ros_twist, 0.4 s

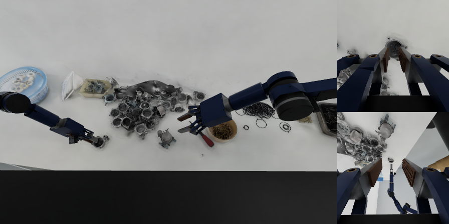R 295 -49 245, 0 70 -71, -100 0 0, 41. L 305 359 58, 0 -34 -94, 0 94 -34, 19. Base. Head 0 58. Camera 24 3 778, 52 0 -85, 0 -100 0

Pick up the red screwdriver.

right_twist: {linear: {x: 0.000, y: 0.000, z: 0.000}, angular: {x: 0.00, y: 0.00, z: 0.00}}
right_gripper: {position: 0.042}
left_twist: {linear: {x: 0.002, y: 0.001, z: 0.035}, angular: {x: 0.00, y: 0.00, z: -0.01}}
left_gripper: {position: 0.044}
cmd_vel: {linear: {x: 0.000, y: 0.000}, angular: {z: 0.000}}
head: {pan: 0.00, tilt: 0.00}
